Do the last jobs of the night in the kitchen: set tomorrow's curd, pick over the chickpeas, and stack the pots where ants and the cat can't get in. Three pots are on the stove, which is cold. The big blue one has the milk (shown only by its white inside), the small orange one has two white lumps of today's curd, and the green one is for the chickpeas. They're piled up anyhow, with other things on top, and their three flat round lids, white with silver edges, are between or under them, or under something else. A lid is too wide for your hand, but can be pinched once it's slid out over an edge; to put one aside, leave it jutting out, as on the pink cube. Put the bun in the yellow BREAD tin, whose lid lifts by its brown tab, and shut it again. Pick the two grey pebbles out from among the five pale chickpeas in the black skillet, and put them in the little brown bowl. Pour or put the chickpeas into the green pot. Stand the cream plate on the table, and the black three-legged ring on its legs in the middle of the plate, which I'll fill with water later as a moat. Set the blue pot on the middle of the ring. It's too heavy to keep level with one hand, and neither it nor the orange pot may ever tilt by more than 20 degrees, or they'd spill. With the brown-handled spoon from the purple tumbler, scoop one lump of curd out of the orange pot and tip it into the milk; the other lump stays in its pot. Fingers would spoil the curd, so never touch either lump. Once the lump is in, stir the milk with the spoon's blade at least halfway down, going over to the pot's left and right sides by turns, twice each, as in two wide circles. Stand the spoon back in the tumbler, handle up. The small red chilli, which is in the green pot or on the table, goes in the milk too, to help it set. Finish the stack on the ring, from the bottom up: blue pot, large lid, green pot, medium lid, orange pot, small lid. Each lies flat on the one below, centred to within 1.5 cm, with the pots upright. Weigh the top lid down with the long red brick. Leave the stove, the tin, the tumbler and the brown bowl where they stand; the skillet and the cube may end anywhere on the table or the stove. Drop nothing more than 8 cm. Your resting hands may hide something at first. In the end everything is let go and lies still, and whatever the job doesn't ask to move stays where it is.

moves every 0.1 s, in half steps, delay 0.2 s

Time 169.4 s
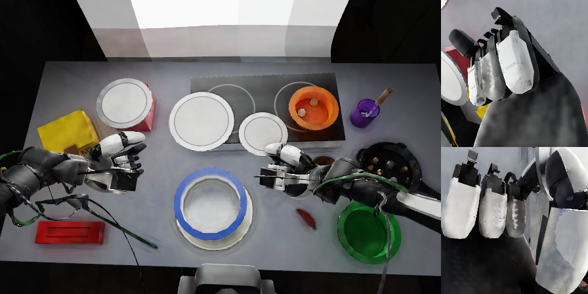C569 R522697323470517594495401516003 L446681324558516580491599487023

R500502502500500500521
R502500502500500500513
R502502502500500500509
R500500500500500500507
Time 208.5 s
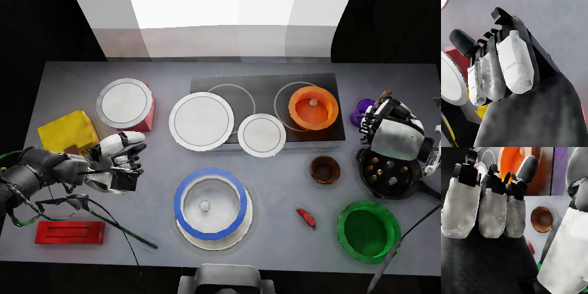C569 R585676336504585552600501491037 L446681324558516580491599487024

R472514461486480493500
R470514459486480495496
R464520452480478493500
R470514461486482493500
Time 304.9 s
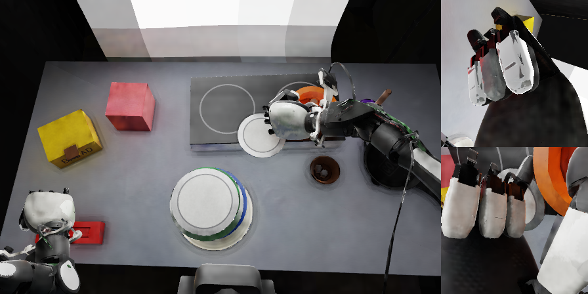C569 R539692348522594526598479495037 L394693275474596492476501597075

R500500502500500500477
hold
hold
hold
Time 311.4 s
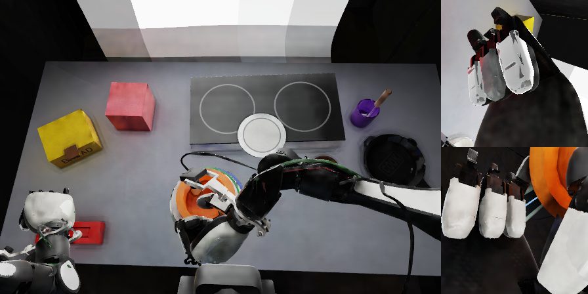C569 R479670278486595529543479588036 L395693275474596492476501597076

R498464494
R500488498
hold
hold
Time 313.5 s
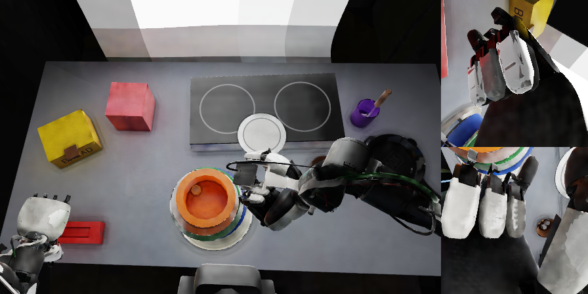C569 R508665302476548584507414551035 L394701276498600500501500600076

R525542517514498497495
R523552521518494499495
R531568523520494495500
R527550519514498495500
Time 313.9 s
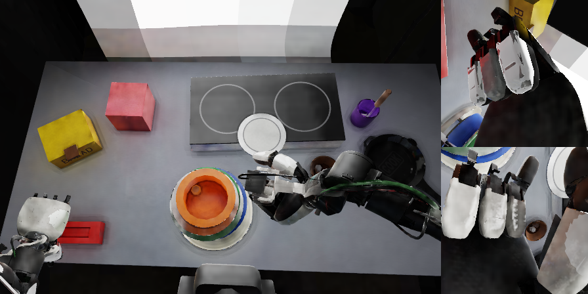C569 R513675305473538588503409541031 L394701276498600500501500600076

R525548519514496497500
R523552523518492497500
R527558521518494495500
R521550517514494495500
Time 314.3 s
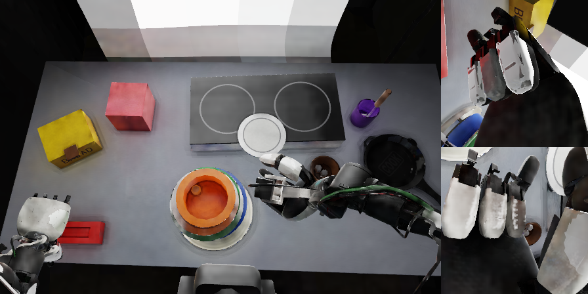C569 R519685309471529591499405530031 L394701276498600500501500600076

R508528510508496500500
R506522508508496500500
R508524510508496500500
R510526510506498498500
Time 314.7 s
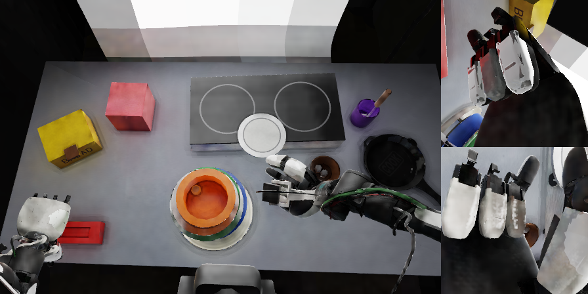C569 R521692311468522592497403522031 L394701276498600500501500600076

R510522508506498498500
R504516506506498500500
R504514506
R504514506504498500500
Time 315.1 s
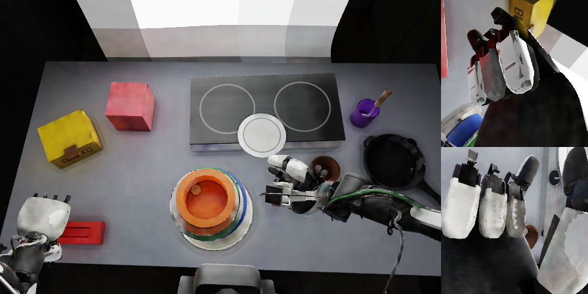C569 R523696313468519593495402519031 L394701276498600500501500600076

R506514506506498500500
R506514504
R502508502
hold
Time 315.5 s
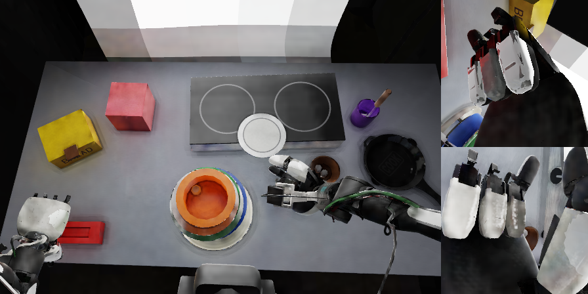C569 R524699314467516593495401516031 L394701276498600500501500600076

hold
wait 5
R495500518
R488502539
R482500549
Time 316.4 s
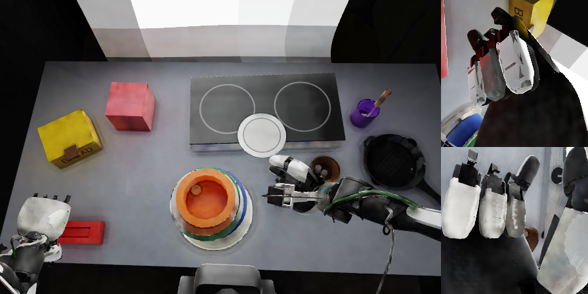C569 R524699315466516593494401515031 L394701276498600500501500600076

R482500543
R485500531
R493500514500500500471
R496500504500500498471
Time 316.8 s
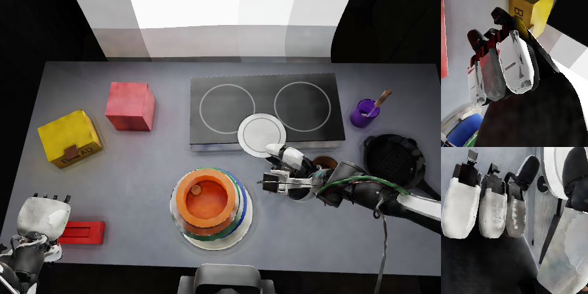C569 R522699323466516593495401515031 L394701276498600500501500600076

R498502500500500498484
hold
hold
hold
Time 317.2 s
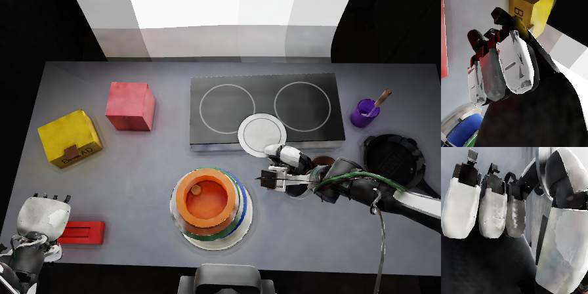C569 R521699323467516593494401515003 L394701276498600500501500600076

R498474498
R498450498
R500458500
R506480504
R506498502
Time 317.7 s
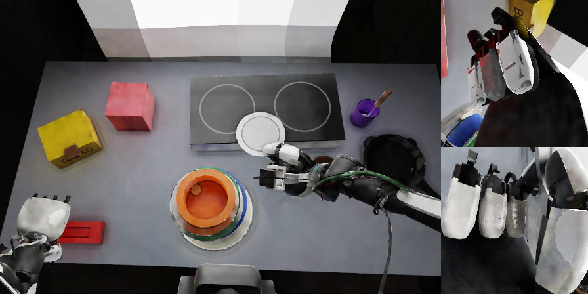C569 R520693324466516593494401515003 L394701276498600500501500600076

hold
hold
hold
R491470482500494502500
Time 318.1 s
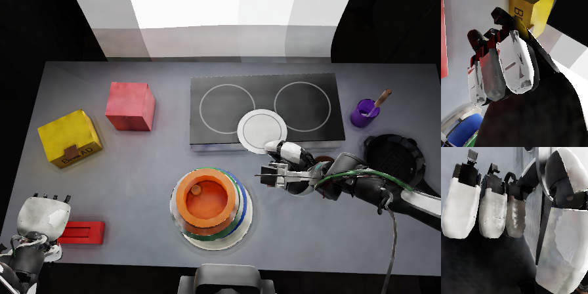C569 R521693324467516593494401515003 L394701276498600500501500600076

R484444467500488500500
R478416453500486502500
R477404445500484500500
R477400437500484500500
R475402435500484500500
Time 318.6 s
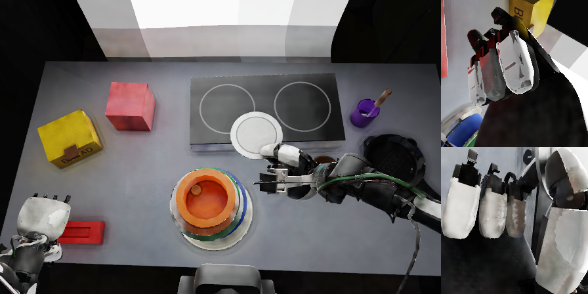C569 R516680315456516588492401515003 L394701276498600500501500600076

R470414425500480500500
R466424418502478500500
R468454421500478500500
R468480425500478500500
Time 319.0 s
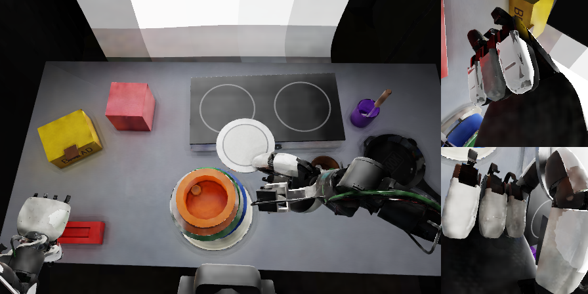C569 R509663301445516582490401513003 L394701276498600500501500600076

R471494429500480500500
R482498455500488500500
R480506457500488500500
R475516447500484500500
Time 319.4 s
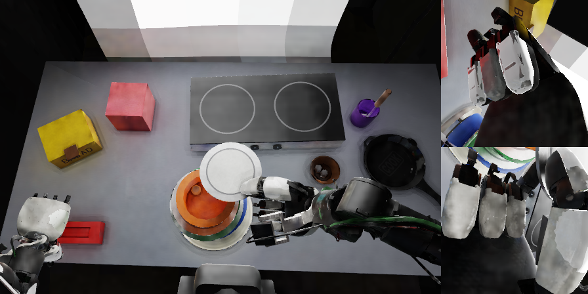C569 R504660287434517573489401513003 L394701276498600500501500600076

R473520441500482500500
R478524453500486500500
R482526465500490500500
R489532479
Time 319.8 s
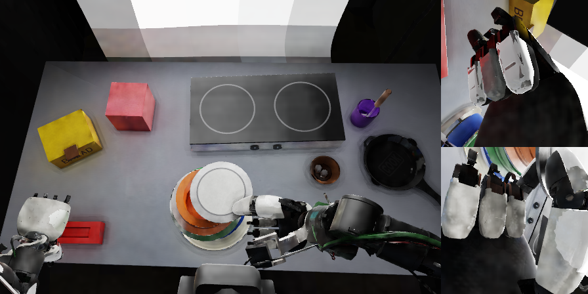C569 R500663279428516567488401511003 L394701276498600500501500600076

R493536488
R498524496500498500528
R498508498500498500528
R500500504500500500521
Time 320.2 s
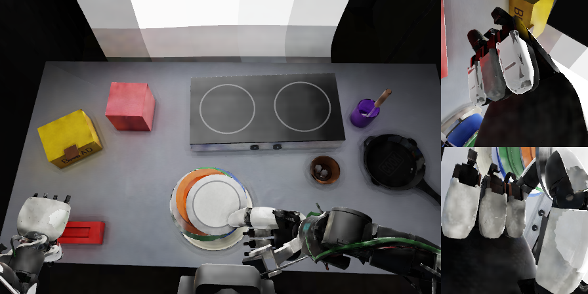C569 R498669275426517565487401511005 L394701276498600500501500600076

R500500502500500500513
R500500502500500500509
R500500502500500500507
R500500502500500500506
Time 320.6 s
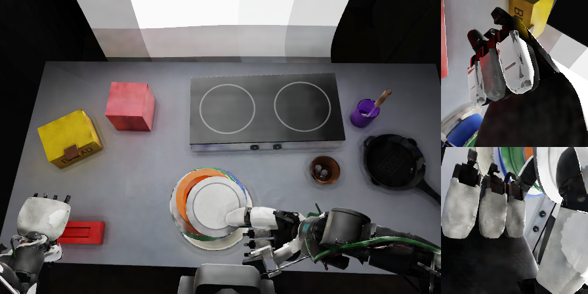C569 R498669276426517565488401511020 L394701276498600500501500600076

R500500500500500500505
hold
R515502485
R531504470
R542504464
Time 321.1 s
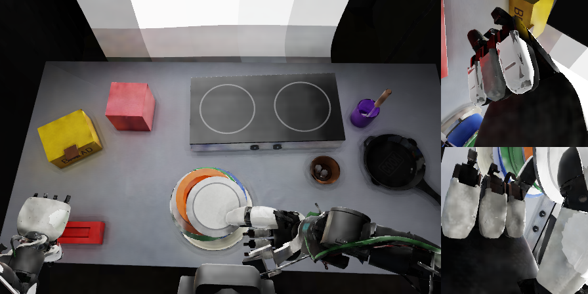C569 R498669275425515564488401510022 L394701276498600500501500600076

R544500464
R531478480
R516460493
R494462510
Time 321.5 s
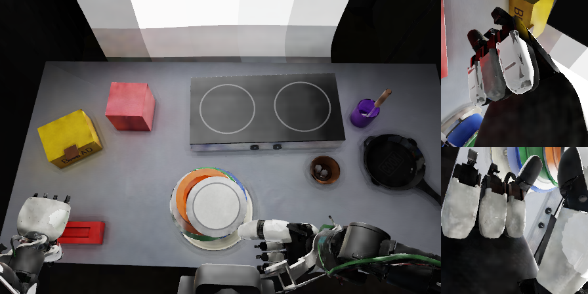C569 R506669268425517563486402511022 L394701276498600500501500600076

R483476517
R475490519
R473496521
R473500517
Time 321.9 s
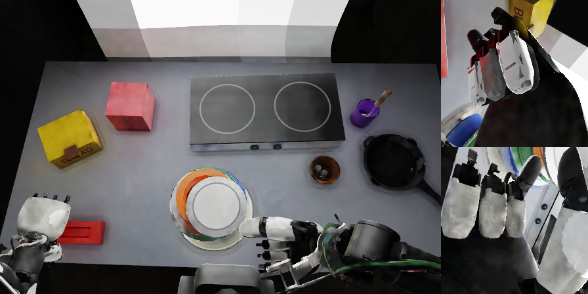C569 R504663271426516565488401511022 L394701276498600500501500600076

R473502517
R475502517
R475500517
R494498500
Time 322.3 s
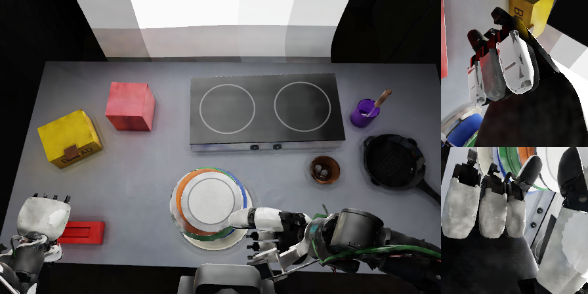C569 R499663275426516565488401511022 L394701276498600500501500600076

R511498485
R523498483
R518498491
R514500491
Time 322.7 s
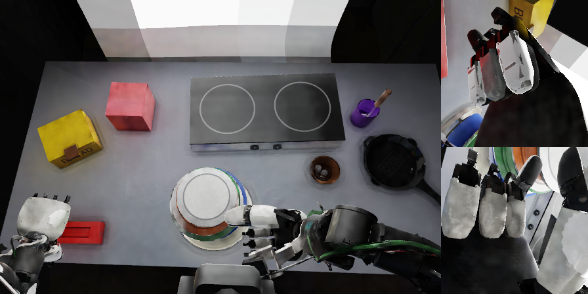C569 R499662275425516564488401510022 L394701276498600500501500600076

R513500489
R513500485
R513500489
R513498487
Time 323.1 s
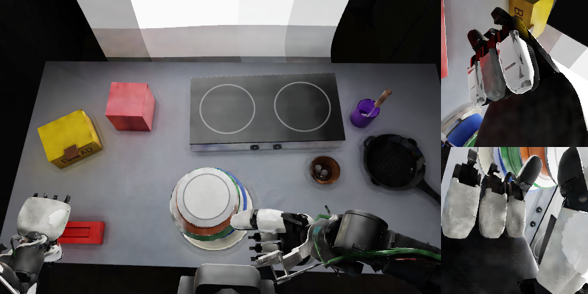C569 R501662273425516565488401510022 L394701276498600500501500600076

R513498489
R510500494
R504500498
hold
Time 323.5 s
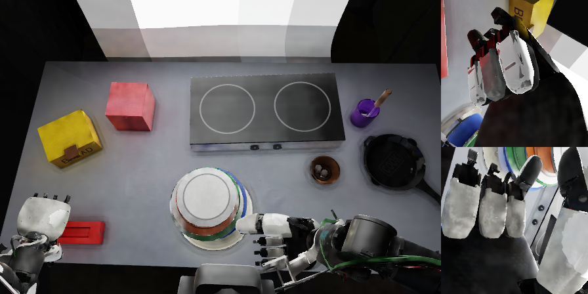C569 R503662271425516565488401510022 L394701276498600500501500600076

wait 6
L500524500
L502546500
L508562496
L508562494
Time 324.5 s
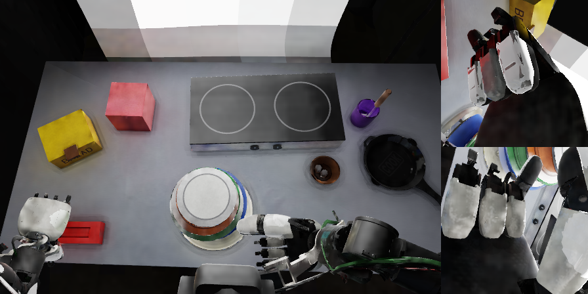C569 R504662271426516565488401510022 L394704277498600500502500600076

L506542496
L504520496498500498460
L502506500500500500460
L500500502500500500460
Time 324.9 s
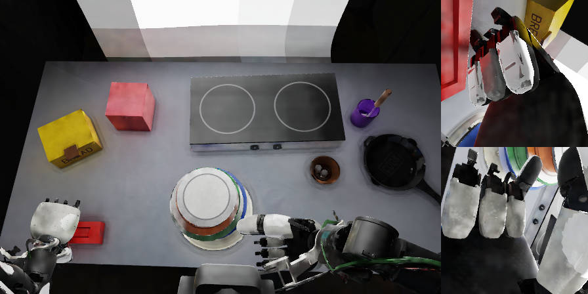C569 R504662271426516565488401510022 L395712275499600499501501600071

L500500502500500500460
L500500502500500500460
L500502500500500500460
L500480500
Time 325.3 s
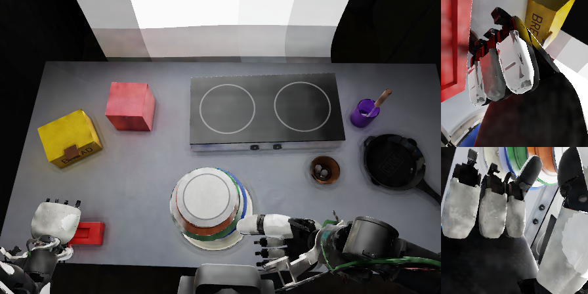C569 R504662271426516565488401510022 L395712276499600499502501600053

L500460502
L498444506
L493436512506502504490
L491452514506502504490
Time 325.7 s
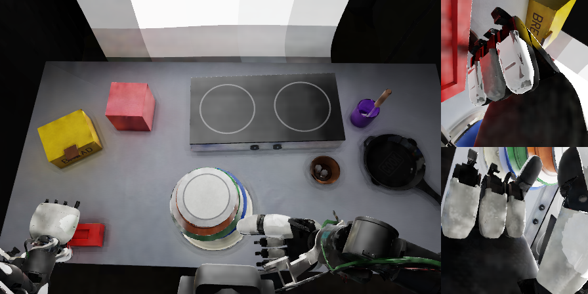C569 R504662271426516565488401510022 L396710274501600497501503600053

L493472514506502504490
L496486510
L498492508
L498492508
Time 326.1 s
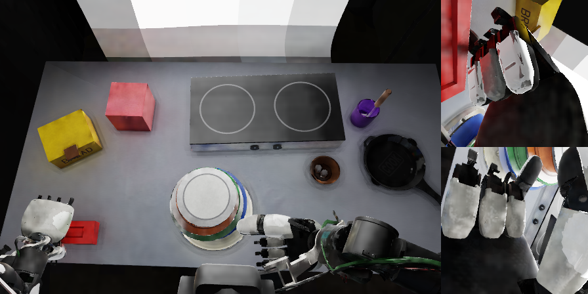C569 R504662271426516565488401510022 L395704275500600498502502600053

L498492508
L498492506
L498494504
hold
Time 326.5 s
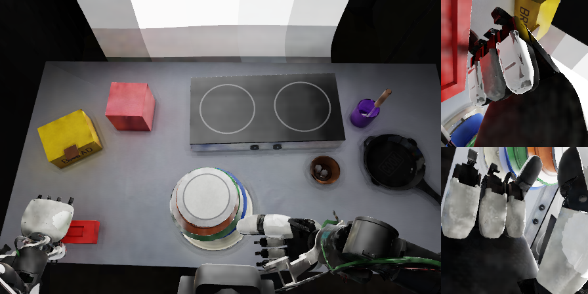C569 R504662271426516565488401510022 L395703276500600499502501600053

hold
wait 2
R523500517500512500500 L511480519498502510490
R546500534500522500500 L522462541499504520490
R542500532500520500500 L526462543503504512490
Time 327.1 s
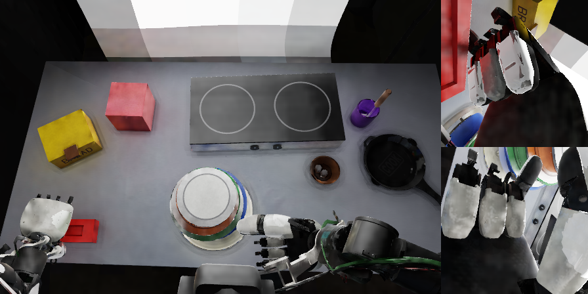C569 R504662272427516566488401511022 L394702276495600497502503600053

R546500536502522500500 L532456537502504508490
R554498543502526500500 L531448529497506514490
R563498551500530500500 L542440534499506512490
R567498553500532498500 L550438532502508508490
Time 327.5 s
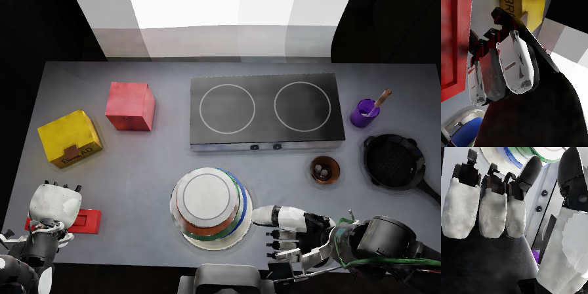C569 R513662277437516576490401512022 L400694283483599496505505600053

R567498553500530498500 L551444524502508504490
R564498549502528500500 L551446520500508502490
R565498551500530500500 L557450517502510496490
R566498549500530500500 L563454519506512492490
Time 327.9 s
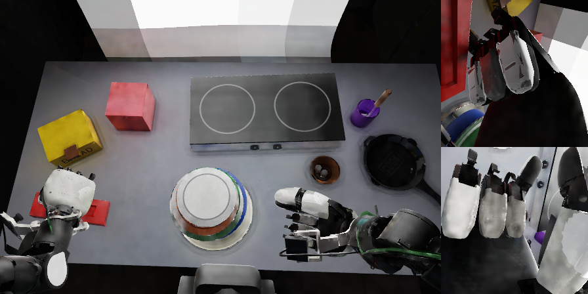C569 R523662286451516585491401514022 L408685286477597497511506599053

R564498549500530500500 L561456517506514494490
R564498549502530500500 L567458519508514490490
R562498547502528500500 L571460521509516488490
R562498547500528498500 L573462522509518488490
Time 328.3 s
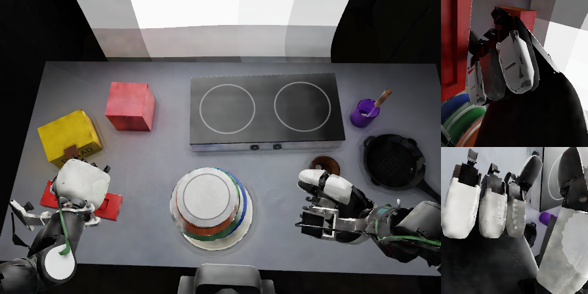C569 R536661296471516594495401516022 L420675290479598501520503598053

R540498532500518498500 L551476516508512490490
R531498527502512500500 L553474517507512488490
R533498528502514500500 L559468521508518492490
R540498532500518500500 L575460528513520485490
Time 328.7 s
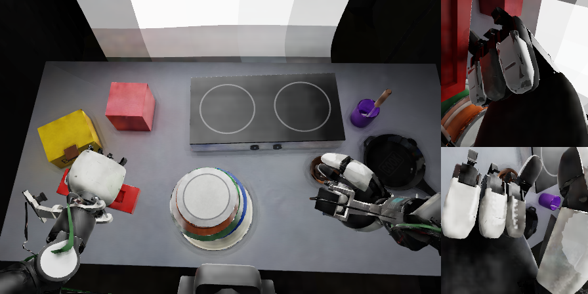C569 R545661302484516597496401516022 L429671293484599506527498596053

R529500523500512500500 L559472519509516488490
R513500511 L561474515508518490490
R502500504 L567466519508522492490
L581460524510526490490
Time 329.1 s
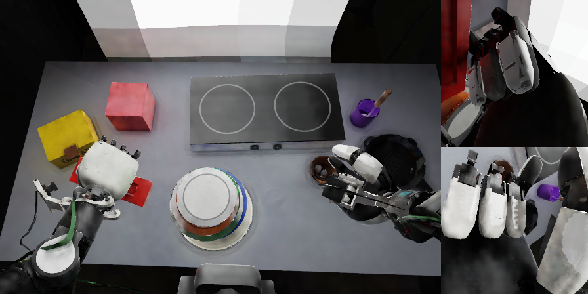C569 R551661307493516598498401516022 L438665296490599513535492593053

L565472517507518488490
L567474515506520490490
L571468515504526496490
L577464516506528492490
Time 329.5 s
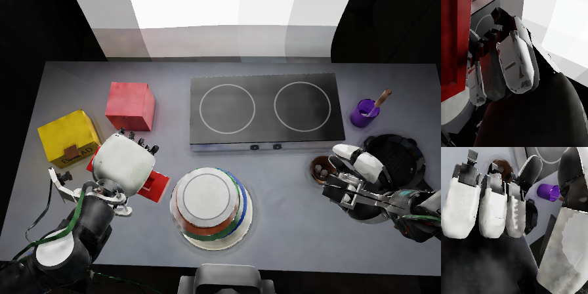C569 R551661307493516598498401516022 L447660299495599516544488589053

L589466510502532490490
L590470504500538496490
L576472504500530494490
L578476496498534496490
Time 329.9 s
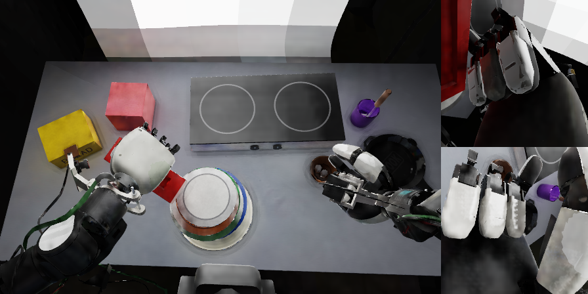C569 R551661307493516598498401516022 L459656300497599514560490579053

L580480490496540500490
L585484482492542496490
L587484476492544496490
L579486474494542496490
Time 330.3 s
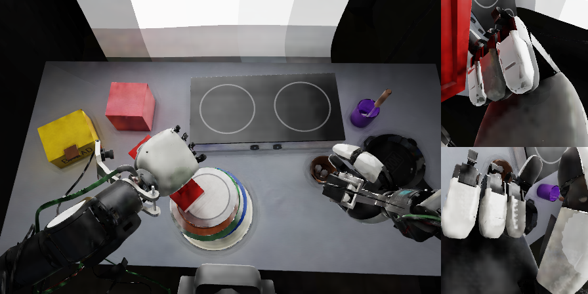C569 R551661307493516598498401516022 L470655296497600507577498564053

L571488473494538494490
L551486485498524492490
L542492492500518492490
L538500494502518494490
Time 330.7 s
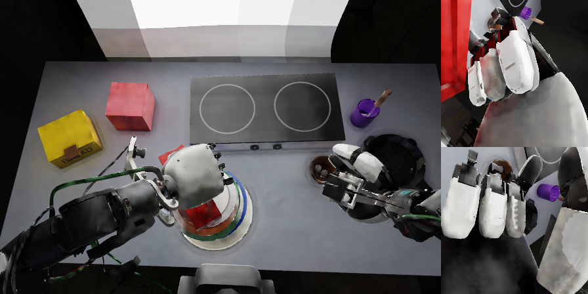C569 R551661307493516598498401516022 L480656289496600499589504545053

L534498496502512492490
L526502501502508492490
L522504507506506492490
L520506505504502492490
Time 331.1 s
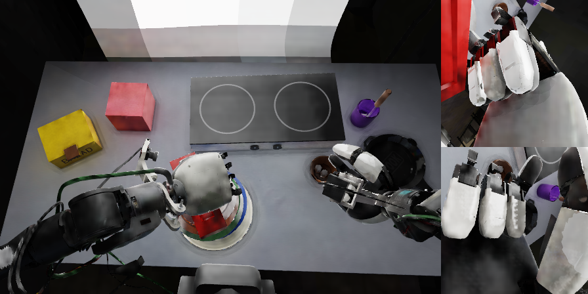C569 R551661307493516598498401516022 L483658288496600498592505538053

L518498507506502492490
L518496507508502492490
L518498507506502492490
L518500507506502492490
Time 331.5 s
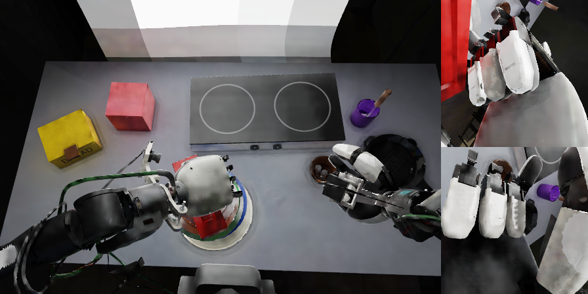C569 R551661307493516598498401516022 L483661288496600497592505538053

L518500507506502492490
L518498507506504492490
L518492507506504492524
L516490505504502494524
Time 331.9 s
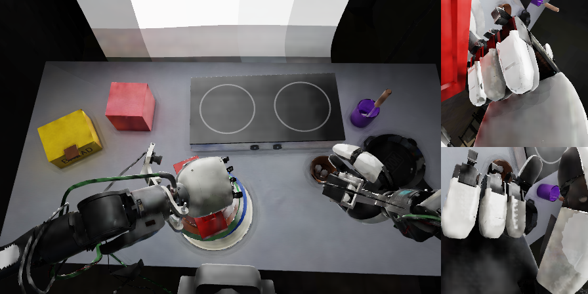C569 R551661307493516598498401516022 L483664288496600498593504538053

L514490505504502494520
L512492503504502496512
L512494503502500496508
L508496502502500498506
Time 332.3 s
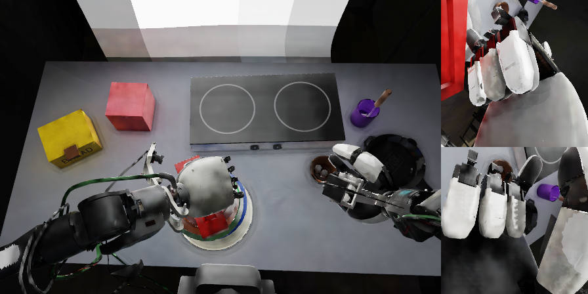C569 R551661307493516598498401516022 L484663289499600500593502537066

L506496502502502498505
hold
hold
hold
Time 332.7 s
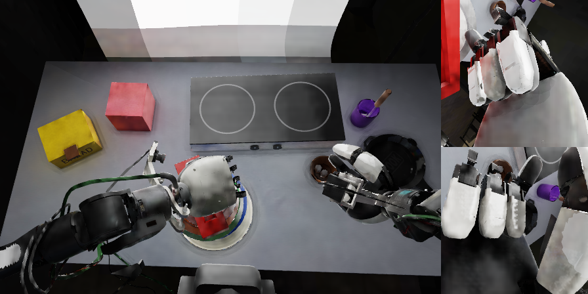C569 R551661307493516598498401516022 L485663289499600500593500536068

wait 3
L500472500
L500442500
L482436507502488500500
L463448512502478500500
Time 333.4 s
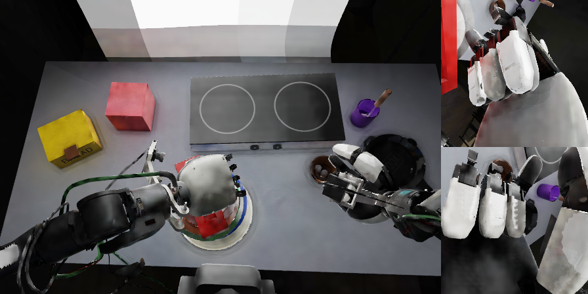C569 R551661307493516598498401516022 L485659289499600500593501537069

L439472517502468502500
L429490517500462502500
L421498518500460502500
L421498518500458502500
